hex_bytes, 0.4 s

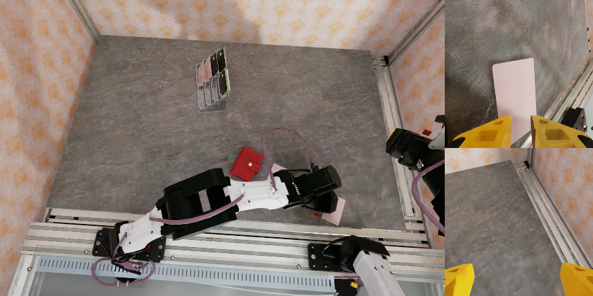R 436 499 219, 31 58 75, 93 0 -38, 66. L 324 743 122, 72 68 -8, 63 -70 -34, 15. Camera 780, 1 93 37, 100 -1 0

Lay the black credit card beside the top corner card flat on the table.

80080080080080080049499177B47B8D594A768D4E
